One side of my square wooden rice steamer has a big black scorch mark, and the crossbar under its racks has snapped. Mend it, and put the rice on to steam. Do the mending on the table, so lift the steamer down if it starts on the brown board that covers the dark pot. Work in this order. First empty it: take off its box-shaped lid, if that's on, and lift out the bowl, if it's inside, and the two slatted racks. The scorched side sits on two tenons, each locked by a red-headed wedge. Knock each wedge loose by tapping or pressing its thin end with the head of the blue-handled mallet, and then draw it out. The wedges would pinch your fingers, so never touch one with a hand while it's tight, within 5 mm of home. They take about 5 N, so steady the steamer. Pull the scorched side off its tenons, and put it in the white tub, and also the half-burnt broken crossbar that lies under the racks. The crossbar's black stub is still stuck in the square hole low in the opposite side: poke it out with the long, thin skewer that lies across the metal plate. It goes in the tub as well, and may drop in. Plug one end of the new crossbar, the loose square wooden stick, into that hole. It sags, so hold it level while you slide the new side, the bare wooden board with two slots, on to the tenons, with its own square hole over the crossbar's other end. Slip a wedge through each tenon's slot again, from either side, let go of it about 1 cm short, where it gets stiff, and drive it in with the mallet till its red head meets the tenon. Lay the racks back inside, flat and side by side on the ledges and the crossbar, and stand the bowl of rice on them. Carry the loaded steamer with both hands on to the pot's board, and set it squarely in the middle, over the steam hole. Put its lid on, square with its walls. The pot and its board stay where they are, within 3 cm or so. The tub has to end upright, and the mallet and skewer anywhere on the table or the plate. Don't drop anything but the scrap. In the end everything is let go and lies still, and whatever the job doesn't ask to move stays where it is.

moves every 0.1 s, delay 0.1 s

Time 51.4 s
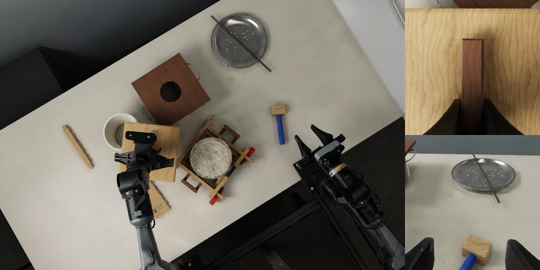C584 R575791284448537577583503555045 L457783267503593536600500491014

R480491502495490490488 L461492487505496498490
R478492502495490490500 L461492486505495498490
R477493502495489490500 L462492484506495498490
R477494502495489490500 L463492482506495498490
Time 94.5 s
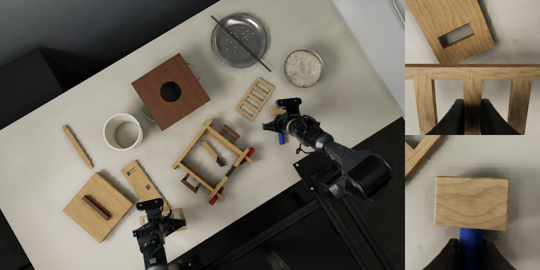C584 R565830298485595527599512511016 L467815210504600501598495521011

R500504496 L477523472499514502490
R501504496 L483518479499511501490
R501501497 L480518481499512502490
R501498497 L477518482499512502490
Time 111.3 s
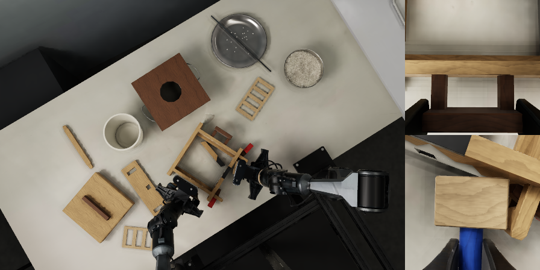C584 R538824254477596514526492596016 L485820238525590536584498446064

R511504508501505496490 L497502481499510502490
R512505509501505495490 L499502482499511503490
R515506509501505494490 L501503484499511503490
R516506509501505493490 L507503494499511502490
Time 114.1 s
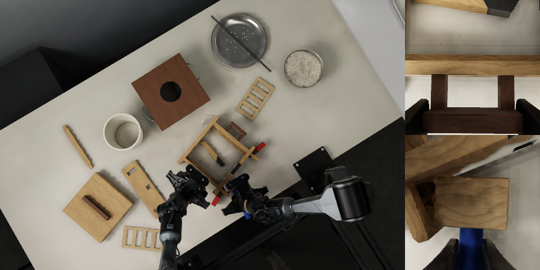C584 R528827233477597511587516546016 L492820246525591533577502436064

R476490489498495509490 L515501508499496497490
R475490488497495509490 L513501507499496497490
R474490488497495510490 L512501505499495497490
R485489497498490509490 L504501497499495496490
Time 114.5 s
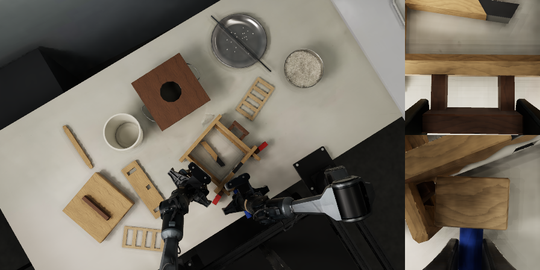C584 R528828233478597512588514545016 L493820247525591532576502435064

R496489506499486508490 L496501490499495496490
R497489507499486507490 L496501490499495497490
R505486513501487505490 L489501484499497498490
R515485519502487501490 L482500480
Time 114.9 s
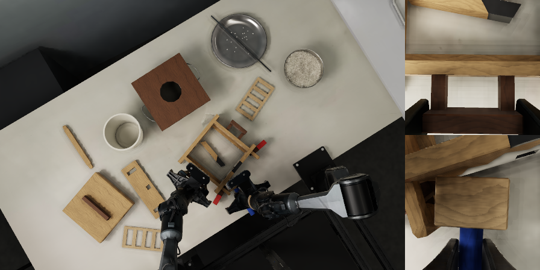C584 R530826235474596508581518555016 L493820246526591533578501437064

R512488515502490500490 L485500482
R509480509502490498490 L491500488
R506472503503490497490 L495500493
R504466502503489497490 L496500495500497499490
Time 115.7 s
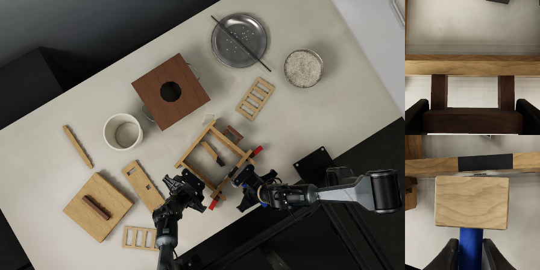C584 R535812240475597506568513572016 L490820242526591533577500436064

R499482500501495500490 L496500496499497499490
R498485500501496500490 L497500496499497499490
R498487500501497500490 L497500496499497499490
R497487500501497500490 L497500496499497499490
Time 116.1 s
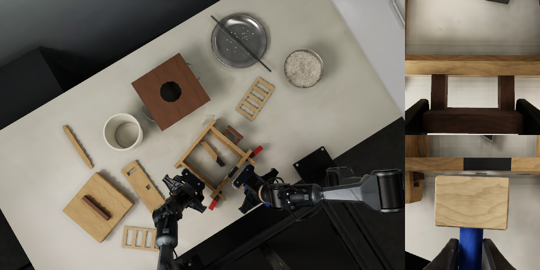C584 R535807240477597506565511575016 L490820242526591533577500436064

R497487500 L497500496499497499490
R497487500501497501490 L497500496499497499490
R497490500 L497500496499497499490
R497493500 L497500496
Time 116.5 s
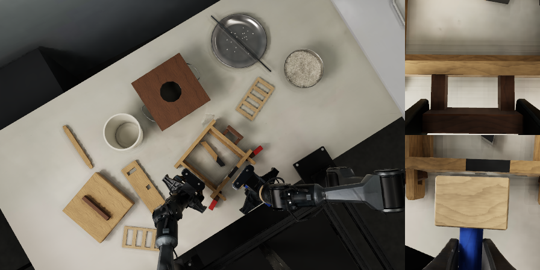C584 R536804240477597506563510577016 L490820242526591533577500436064

R497495500 L498500497
R496495500 L498500498
R497496500
R497497500
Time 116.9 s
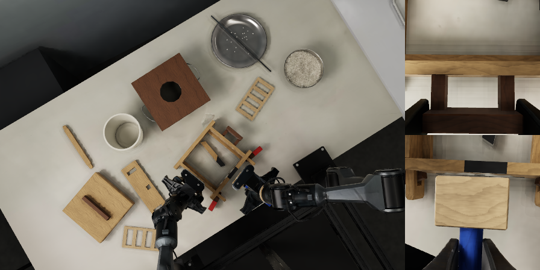C584 R536803240477597506562510578016 L489820242526591532577500437064

R497498499
R497498499
R497498499
R497498499
R497498499
R498498500
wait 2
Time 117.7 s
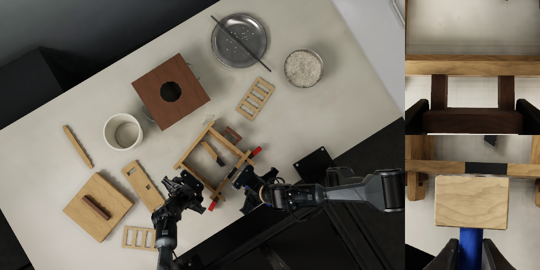C584 R535803240476597506562510578016 L489820241526591532578500437064

hold
hold
hold
R506502513500505500490 L500500500500499500522
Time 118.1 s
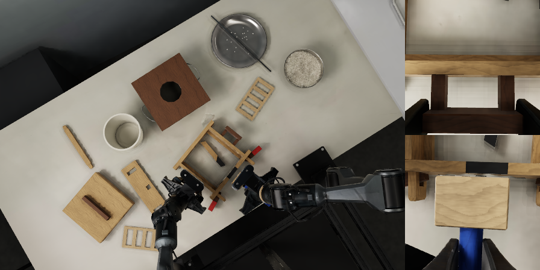C584 R535803240476597506562510578016 L489820241526591533578500438064

R512505527500510500490 L500500500500499500522
R517507537500513500490 L501500501501501501514
R520510539501514500490 L501499502502503502500
R519510539501514501490 L501499502502504502500
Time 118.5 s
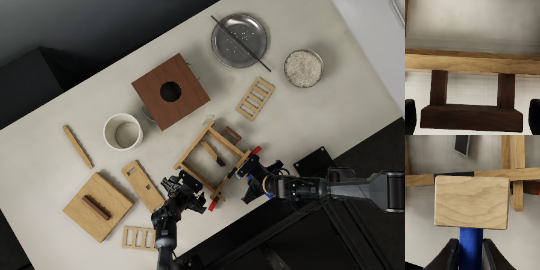C584 R538803249477597509570510570016 L489821241526591532581497441084

R519510538501514501490 L500498503502504502500
R519511539501514501490 L500498503502504502500
R520512538501514501490 L501498503502504502500
R520513537501514501490 L501498503503504502500
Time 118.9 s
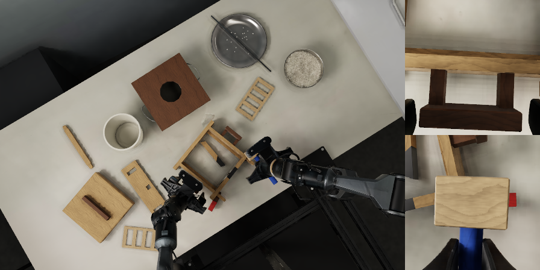C584 R545806262479597514582510557016 L489821240527591532581497441084

R519516535501513501490 L498487498503504502500
R518520534501513501490 L496476493502504502500
R518522533501513501490 L494469488501504503500
R519525533501513500490 L503474482499505504460
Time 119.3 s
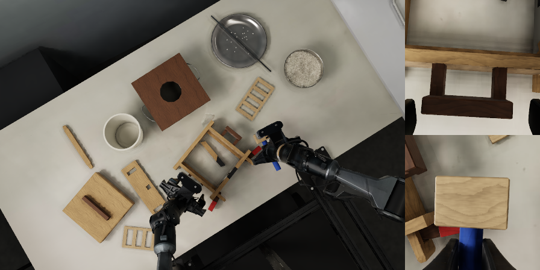C584 R551810275480596519590510543016 L488816238527591532581496442084

R519526532501513500490 L513479478497505505460
R520526532501513500490 L520483475496505505470
R521525532501512500490 L525489473494505506489
R520524530501511500490 L525494476494505507500
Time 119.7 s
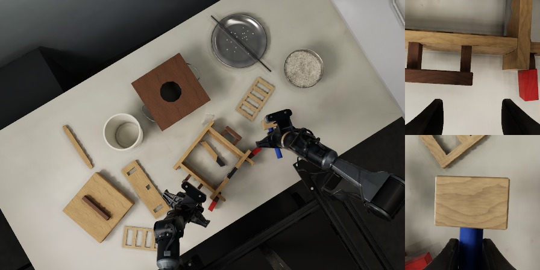C584 R557817286483596523596511527016 L492810229525593526581494442042

R518521526501509500490 L523497480495505507500
R515518520500508500490 L520497485497505506500
R510513512500505499490 L513496493499505504500
R507513506500503499490 L511500500499504505500
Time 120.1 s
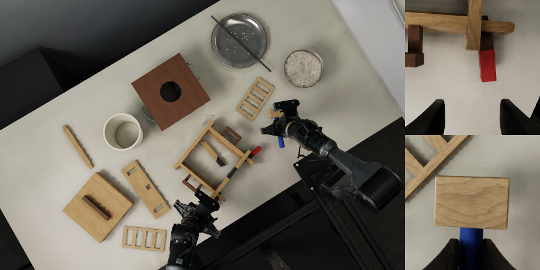C584 R562823295485596525598511516016 L499810221519597516581493442041

R506514504 L510503505499504506500
R506514503500502500490 L510506507499503507500
R506513502 L509507507499504507500
R505512501 L508505507499504506500
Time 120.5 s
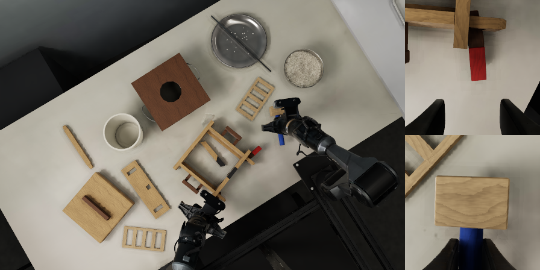C584 R563825297486596526598511514016 L501812219514598512582495443041

R504512501500501500490 L508505507499505505500
R504511500 L508503507500505504500
R504511499 L506501506501505503500
R504511498 L505499507502505502500
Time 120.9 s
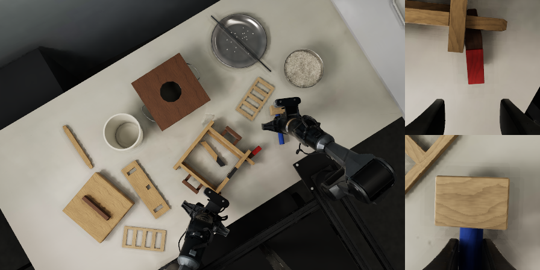C584 R564828298486595527599511512016 L503814220510599508583496445041

R503509498 L504499507502506501500
R503507498 L504499507503506501500
R503505498 L504498506503506501500
R503505498 L504498506502506501500
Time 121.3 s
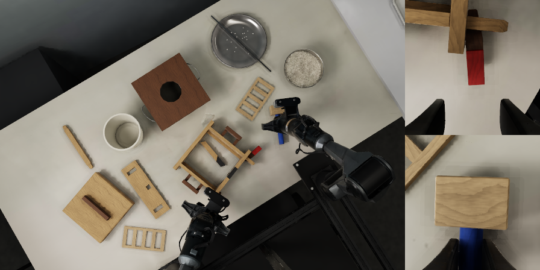C584 R564829298486595527599511513016 L503814220509599508584497445041

R503505498 L504498506502507501500
R503505497 L504498506503507501500
R503505498 L504498506503506501500
R503504498 L504498506503506501500
R503505497 L504498506502507501500
R503505497 L504498506502506501500
R503505497 L504498506503506501500
R503505497 L504498506503506501500
R503505497 L504499506503506501500
R503504498 L504499506502506501500
R502502499 L504498506502507501500
L504498506502507501500
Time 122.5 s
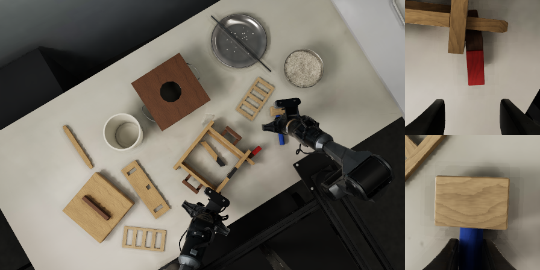C584 R565830297486595526599511513016 L503814220509599508584497445040

L504498506503506501500
L504499506503506501500
R501500500499501500523 L507504506506500499500
R500500500499501500523 L510510506510493497500
R500500499500501500515 L511523509509494497500
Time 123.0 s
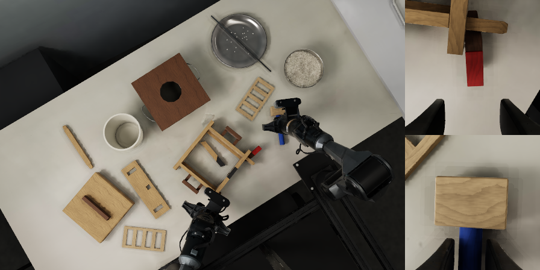C584 R565830297486595526599511513029 L503815220509599510585497448040

L511532513507499498500
L509526513506504499500
L508519511505506500500
L507514509504506500500
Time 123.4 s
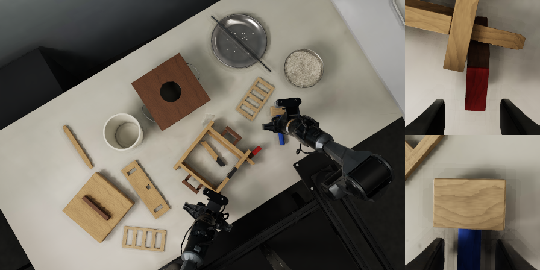C584 R565830298486595527599511511038 L505824221510598515589498455040

R499486498499497499500 L507511508503506501500
R499471498499496499500 L506508506503506501500
R498466498500495499500 L506505505503506500500
R496474495500489497500 L506504505503506500490
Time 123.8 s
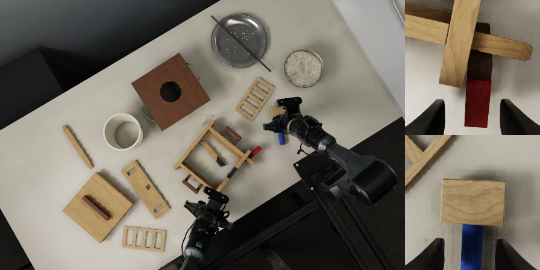C584 R565825297486595526598510514038 L505827222510598516589498455040

R494483494500482496500 L505503505502507501490
R492489492500477495500 L505502504502506501473
R490492491500475496500 L505501504502506500477
R489494491500475496500 L505501505502506500490
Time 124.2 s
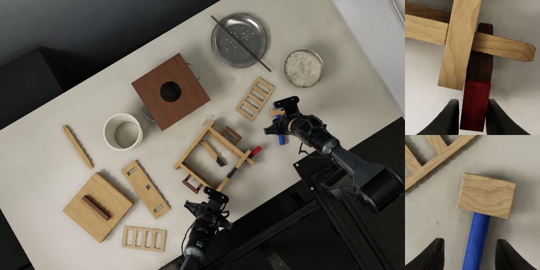C584 R564820296486596524595506532038 L505828222510598516589498455018

R489494491501475497500 L505501505502506500493
R488494491501475497500 L505501505502505500494
R488494491500475497500 L505501505502505500494
R487494490500475497500 L504499504498508502490
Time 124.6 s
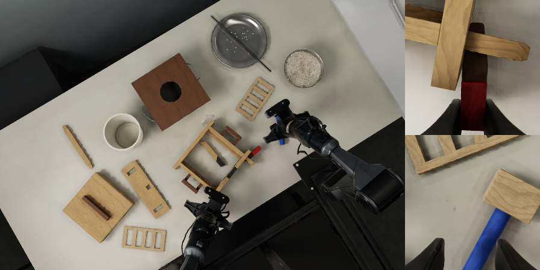C584 R561820293484597520582502557038 L505828222510598516589498454016

R488494490500475497500 L502496504494512505490
R488495490500474497500 L501495503491515506490
R489495490500474497500 L500494504489516506490
R489494489499474497500 L497496499493513504490
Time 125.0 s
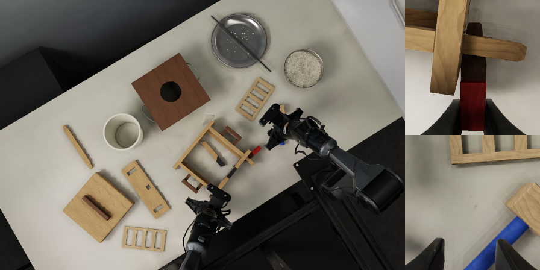C584 R558818290482597516563498578038 L505827222507599507585498448015

R490494489499475497500 L495498495497509502490
R490494489499475497500 L493501491500507501490
R490494489499475497500 L492501489501506500490
R490495489499474497500 L487500483501505500490
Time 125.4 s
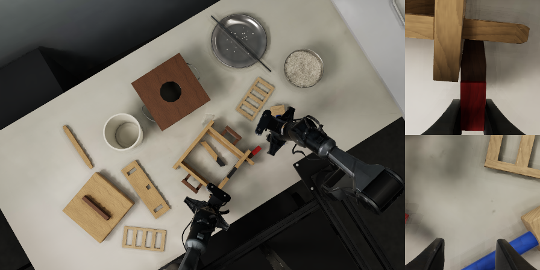C584 R556817287481598512539496592038 L502826220505600502583497444015

R490495489499474497500 L484500479501505500490
R493496492499482498500 L490499486501505500490
R493496492498483498500 L497499496502506500490
R492497491498481498500 L501498502502506500490
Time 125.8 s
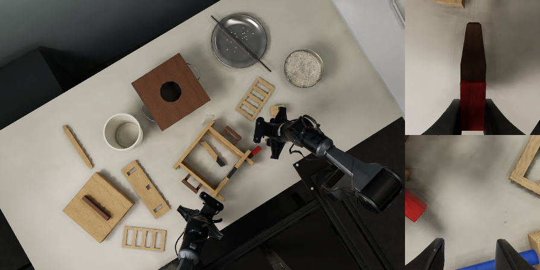C584 R554816284482598508515495599038 L497826213504600501583497444015

R491497489498476498500 L502499503502506500490
R491497488498474497500 L502499503502506500490
R492498489498474498500 L502499503502506500490
R492498489498474498500 L502499503502506500490
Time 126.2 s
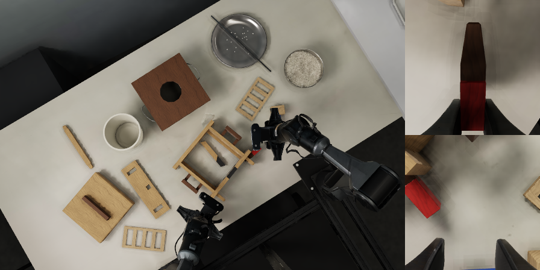C584 R551815282483599503490495599038 L497826213504600501583497444015

R492498489498474498500 L502499503502506500490
R492498489498474498500 L502499503502506500490
R492497489498475498500 L502499503502504500490
R492497489498475498500 L501499503501503500490
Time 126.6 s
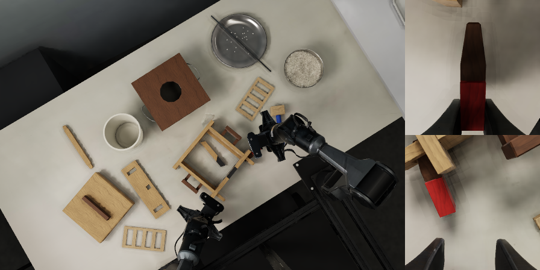C584 R550815280486599498463496593038 L497826213504600501581497442015

R493497489498475498500 L501500502
R493497489497474498500
R495497491497482499500 L501500502
R496496491497482499500
